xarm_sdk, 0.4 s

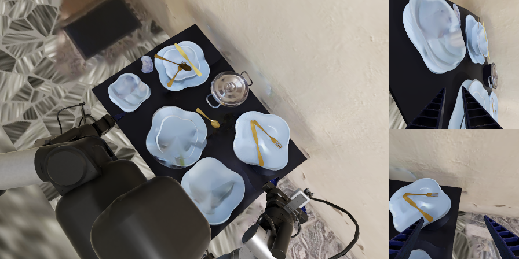R 433 -217 218, 80 14 -59, 14 -99 -4, 103. L 120 434 95, 83 20 -51, 55 -25 80, 29. Camera 164 -13 1098, 15 19 -97, 78 -62 0
right.set_servo_cartesian([433.4, -217.2, 218.0, -176.4, -53.9, 5.3])
right.set_gripper_position(850)
left.set_servo_cartesian([120.5, 434.2, 94.9, 122.8, -18.7, 92.1])
left.set_gripper_position(242)

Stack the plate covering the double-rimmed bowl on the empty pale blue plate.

left.set_servo_cartesian([117.2, 374.8, 85.7, 119.8, -12.7, 82.8])
left.set_gripper_position(248)
